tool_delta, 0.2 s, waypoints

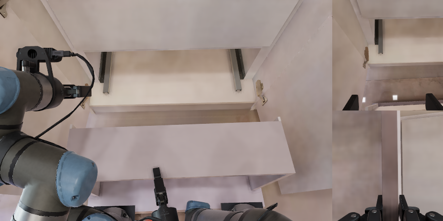R -35 765 103, -20 20 96, 0 -98 21, 23. L -270 574 299, 0 88 47, 100 -1 1, 88. Camera 1170, -1 92 39, 100 1 0

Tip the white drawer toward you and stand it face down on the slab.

R500497496500500500477
